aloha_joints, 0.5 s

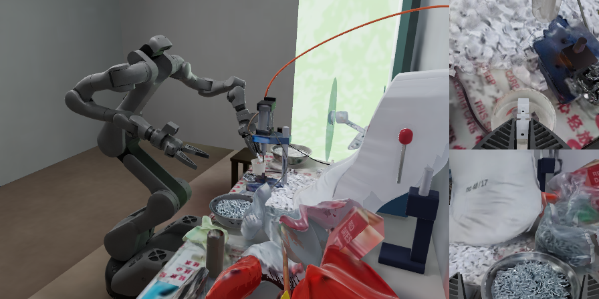R joints -128 4 7 -162 5 -17 6, 338 -257 238, 93 0 -37, 0 -100 -1, 119. L joints 51 61 2 -130 -93 75 31, 449 220 123, 44 -24 -87, -48 -88 0, 12. Camera 989 -1727 877, -33 88 -34, 94 35 0
[0.884, 1.067, 0.030, -2.272, -1.625, 1.306, 0.533, 0.10, -2.227, 0.066, 0.129, -2.835, 0.081, -0.294, 0.106, 0.99]

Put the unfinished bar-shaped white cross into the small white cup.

[0.870, 1.153, 0.207, -2.236, -1.494, 1.119, 0.426, 0.21, -2.227, 0.066, 0.129, -2.835, 0.081, -0.294, 0.106, 0.99]
